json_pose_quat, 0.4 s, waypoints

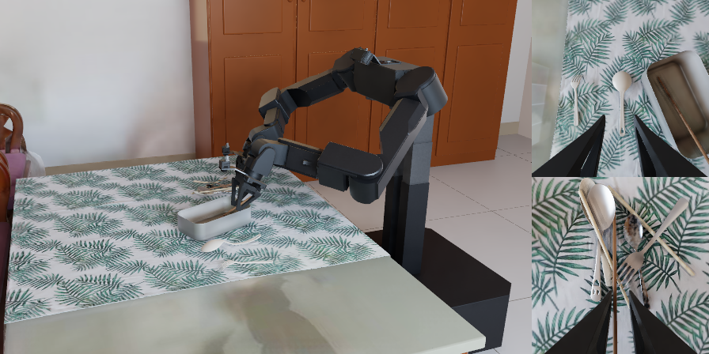R 431 -239 34, 40 -8 -91, -16 -99 2, 24. L 573 183 127, 50 5 -87, 3 -100 -4, 40. Camera 1042 1681 782, -33 -88 -34, -94 35 0
{"right": {"position": [0.431, -0.239, 0.034], "rotation": [0.024, 0.976, -0.075, 0.205], "gripper": 0.024}, "left": {"position": [0.573, 0.183, 0.127], "rotation": [0.022, -0.966, -0.009, -0.258], "gripper": 0.040}}

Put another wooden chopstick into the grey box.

{"right": {"position": [0.431, -0.234, 0.032], "rotation": [0.019, 0.976, -0.071, 0.205], "gripper": 0.000}, "left": {"gripper": 0.041}}
